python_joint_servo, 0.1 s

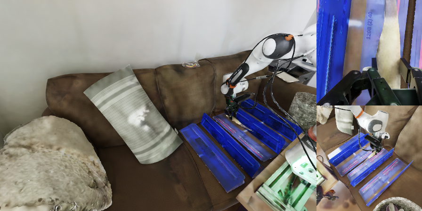R joints -21 66 -4 -90 -13 135 -11, 469 -263 130, -41 -7 -91, 1 100 -8, 40. Camera 2 738 883, 68 -44 -59, -51 -86 5
arm.servo_j([-0.360, 1.149, -0.067, -1.576, -0.233, 2.363, -0.183])
arm.gripper.move(0.040)

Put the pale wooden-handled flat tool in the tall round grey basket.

arm.servo_j([-0.358, 1.152, -0.064, -1.569, -0.234, 2.354, -0.183])
arm.gripper.move(0.000)
